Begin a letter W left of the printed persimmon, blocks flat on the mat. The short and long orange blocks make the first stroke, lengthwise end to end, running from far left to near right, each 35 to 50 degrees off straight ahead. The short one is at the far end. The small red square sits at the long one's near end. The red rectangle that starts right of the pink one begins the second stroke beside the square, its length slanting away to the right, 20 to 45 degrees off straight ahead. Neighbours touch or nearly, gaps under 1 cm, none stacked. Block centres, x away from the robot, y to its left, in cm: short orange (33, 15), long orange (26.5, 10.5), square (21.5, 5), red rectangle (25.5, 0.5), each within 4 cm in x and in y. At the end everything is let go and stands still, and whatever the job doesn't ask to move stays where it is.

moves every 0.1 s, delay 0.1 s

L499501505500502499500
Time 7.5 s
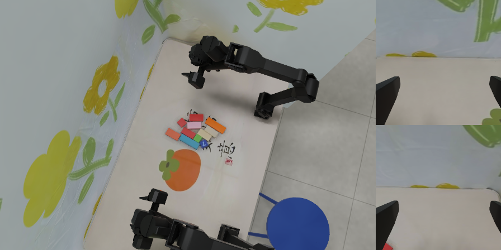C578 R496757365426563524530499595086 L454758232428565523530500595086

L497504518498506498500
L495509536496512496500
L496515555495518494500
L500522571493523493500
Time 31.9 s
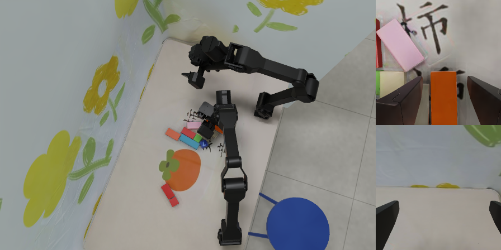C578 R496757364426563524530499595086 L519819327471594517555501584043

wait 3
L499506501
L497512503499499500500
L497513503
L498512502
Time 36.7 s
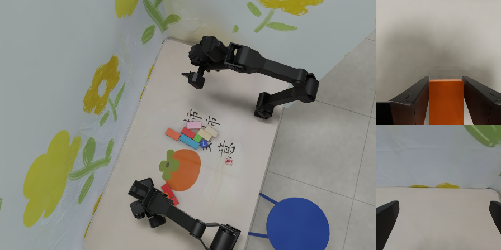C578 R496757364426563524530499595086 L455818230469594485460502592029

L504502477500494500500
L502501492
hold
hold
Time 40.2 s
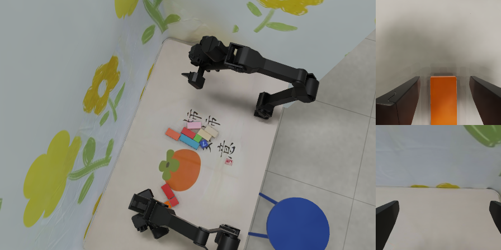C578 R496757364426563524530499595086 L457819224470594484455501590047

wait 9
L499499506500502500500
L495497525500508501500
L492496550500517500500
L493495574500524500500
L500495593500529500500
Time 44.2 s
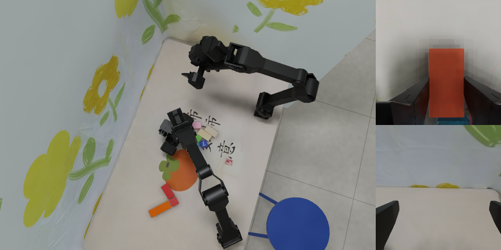C578 R496757364426563524530499595086 L480828312470594516550501587029

hold
hold
L501495499
L500488500
L500485501
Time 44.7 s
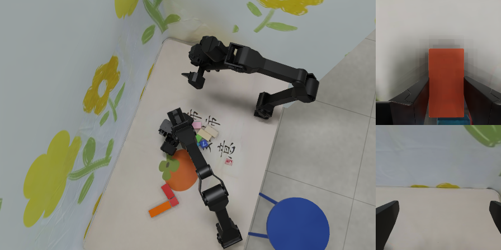C578 R496757364426563524530499595086 L480826311470594516550501587029

L500484501
L500484500500500500507
L500486500
L500491500
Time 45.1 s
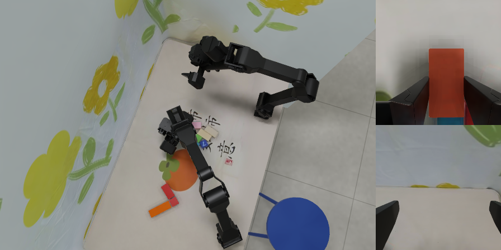C578 R496757364426563524530499595086 L480820312470594516550501587029

L500498500
hold
hold
L494499495500498500500
L480500479499493500500
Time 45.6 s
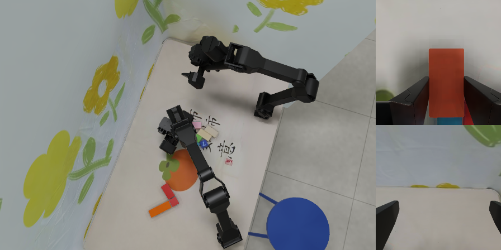C578 R496757364426563524530499595086 L480819311470594516549501587029

L461498459500486500500
L447497437500479500500
L442497419500474500500
L445499403500470500500
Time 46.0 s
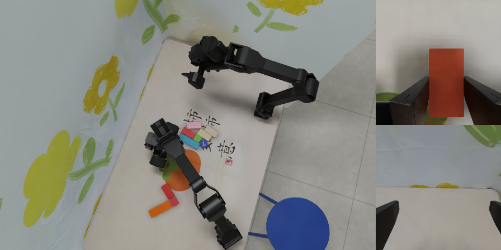C578 R496757364426563524530499595086 L461818288467594507525502597029

L454500394501468500500
L468501392501468500500
L480502394500469500500
L493503405500473500500
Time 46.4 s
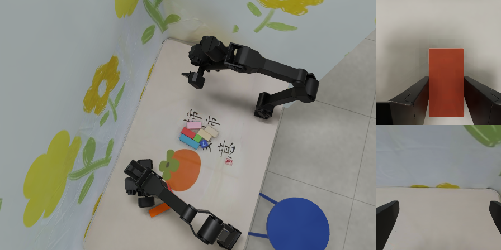C578 R496757364426563524530499595086 L447818245467594492481501598029

L502503420500476500500
L506503441500482500500
L505502466500489500500
L502501487500496500500
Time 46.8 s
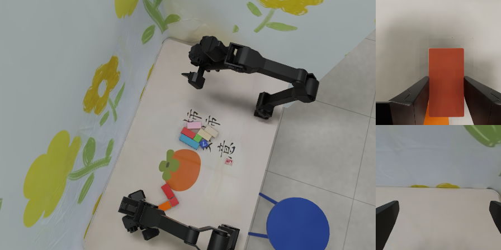C578 R496757364426563524530499595086 L449819220470594484456502590029

hold
hold
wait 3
L500505501
L501512501
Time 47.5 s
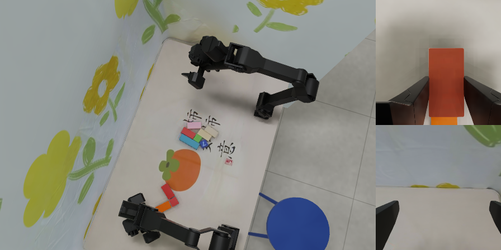C578 R496757364426563524530499595086 L449819220470594484456502590029

L501514500
L501513500
L500512500
L500512500
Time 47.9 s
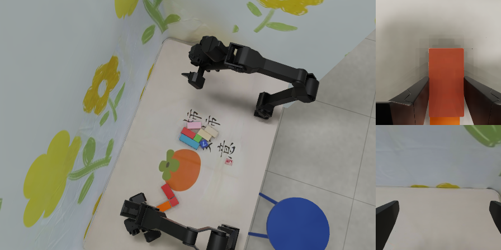C578 R496757364426563524530499595086 L449825220470594484456502590029

L500509500
L500506499
L500503500500500501515
L500502499500500501515
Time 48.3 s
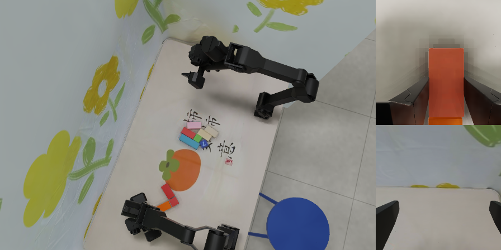C578 R496757364426563524530499595086 L449827220470594484456501590035

L500500500500500500509
hold
hold
hold
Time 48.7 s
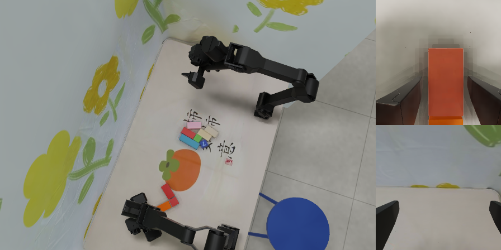C578 R496757364426563524530499595086 L449827220470594484456501590043

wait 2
L499495500
L500489500
L500485500
L500488500
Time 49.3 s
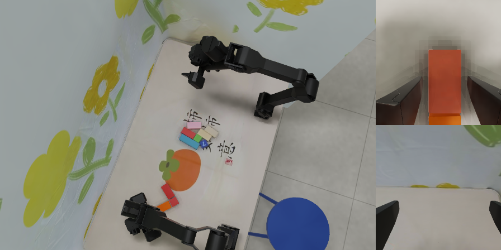C578 R496757364426563524530499595086 L449824220470594484456501590043

L500488500500500500540
L500486500500500500540
L500487500500500500529
L500494500500500500507
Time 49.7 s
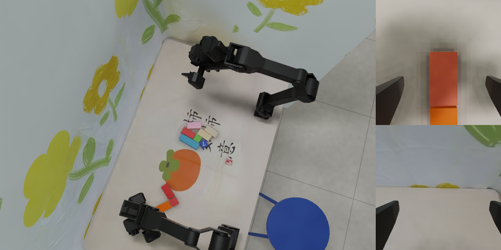C578 R496757364426563524530499595086 L449819220470594484456501590087

hold
hold
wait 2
L502496504
L509485511
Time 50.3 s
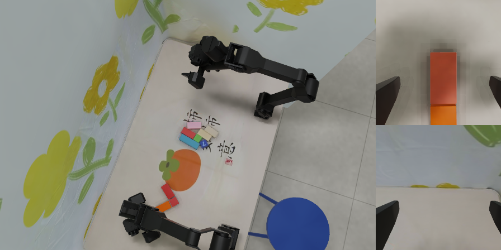C578 R496757364426563524530499595086 L449818220470594484456501590086

L519472520500500499500
L528463526
L535457527500500498500
L539455523
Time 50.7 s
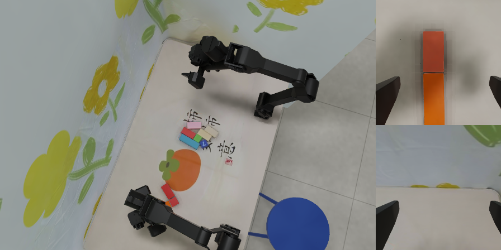C578 R496757364426563524530499595086 L459805230471594484456502590086

L540459516
L533467510
L521480505
L508491502
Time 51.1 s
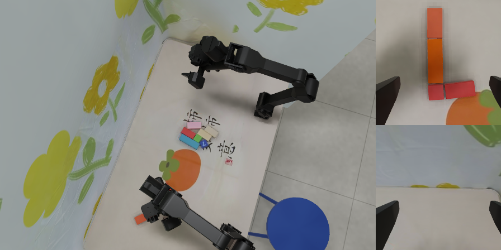C578 R496757364426563524530499595086 L472791235471594483456502590086

L502498500
hold
hold
hold
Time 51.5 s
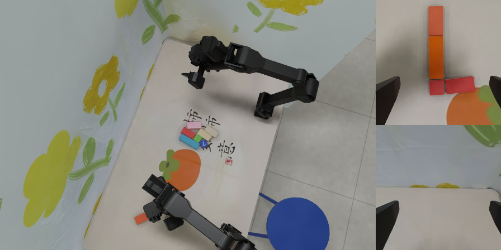C578 R496757364426563524530499595086 L472790235471594483456502590086

hold
hold
hold
hold
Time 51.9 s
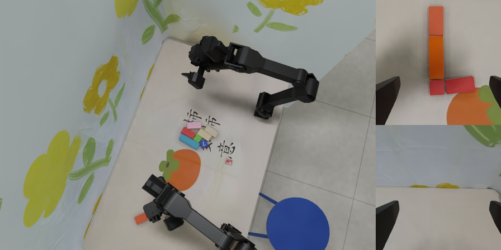C578 R496757364426563524530499595086 L472790235471594483456502590086

hold
hold
hold
hold
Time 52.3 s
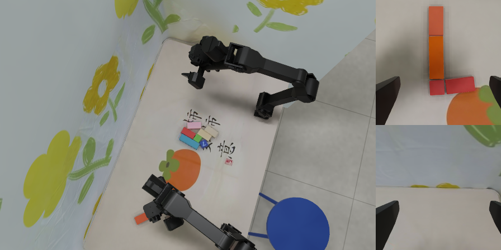C578 R496757364426563524530499595086 L472790235471594483456502590086

hold
hold
hold
hold
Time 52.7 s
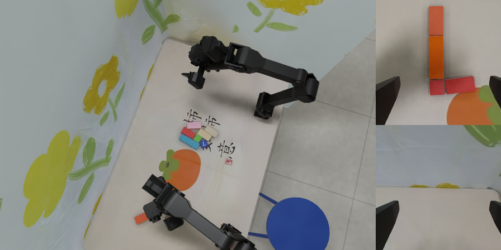C578 R496757364426563524530499595086 L472790235471594483456503590086

done
